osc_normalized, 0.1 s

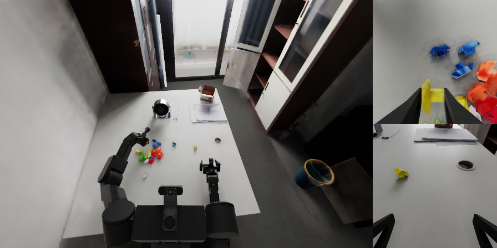R 437 -235 61, 93 0 -36, 1 -100 2, 99. L 608 251 69, 36 -27 -89, -60 -80 0, 28. Camera -98 -53 1158, 63 -1 -77, -1 -100 1

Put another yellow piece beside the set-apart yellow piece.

[0.000, 0.000, 0.000, 0.000, 0.000, 0.000, -0.99, -0.005, -0.057, 0.003, 0.000, -0.009, 0.012, 0.53]
